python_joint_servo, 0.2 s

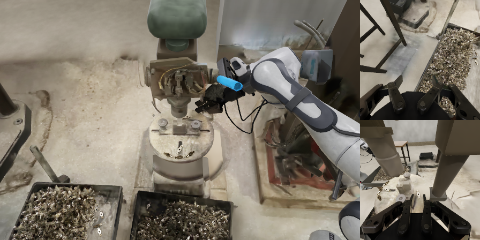R joints 45 -11 -44 -103 42 113 -77, 598 -335 555, 31 72 -62, 91 -41 -1, 30. L joints 6 -65 6 -163 1 125 7, 342 535 372, 45 -1 -89, 3 -100 2, 88. Camera 15 -9 1259, 60 -26 -76, -40 -92 0
right.servo_j([0.782, -0.185, -0.769, -1.804, 0.735, 1.978, -1.343])
right.gripper.move(0.030)
left.servo_j([0.096, -1.127, 0.101, -2.848, 0.022, 2.176, 0.120])
left.gripper.move(0.088)

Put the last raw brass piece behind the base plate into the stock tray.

right.servo_j([0.798, -0.072, -0.805, -1.753, 0.810, 1.908, -1.452])
